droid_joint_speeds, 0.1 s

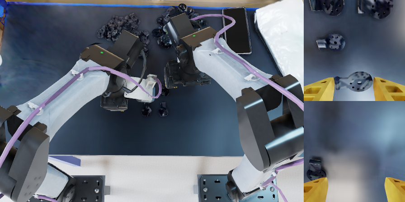R joints 24 103 67 -50 0 18, 297 -97 40, 5 2 -100, 11 -99 -2, 61. L joints -31 93 60 -53 -1 62, 249 85 61, 6 -2 -100, -100 4 -6, 40. Camera 1 -4 854, 28 0 -96, -1 -100 0

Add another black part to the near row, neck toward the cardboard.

[-0.43, -0.21, -0.19, 0.00, 0.01, -1.10, 0.34, -0.28, 0.21, -0.09, 0.19, 0.03, -0.26, 0.70]
